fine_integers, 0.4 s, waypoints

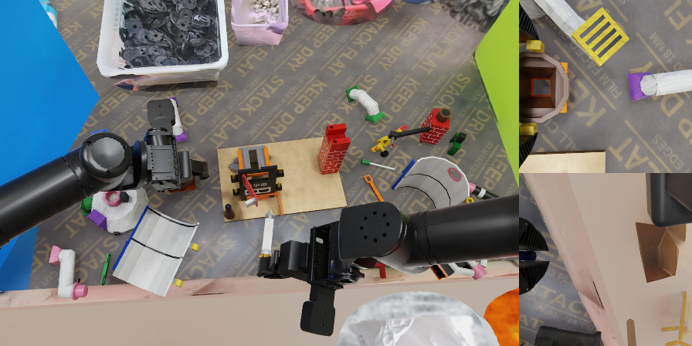R 305 -12 56, 3 54 -84, 12 83 54, 10. L 518 183 47, 26 3 -97, 13 -99 0, 89. Camera 146 3 873, 42 0 -91, 0 -100 0
30502,-1233,5566,1915,30086,8825,1016,51831,18285,4683,-30907,-2045,-4073,8880

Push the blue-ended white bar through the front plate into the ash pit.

32011,-2921,5814,-888,30213,9422,0,51823,18296,4676,-30902,-2052,-4050,4803
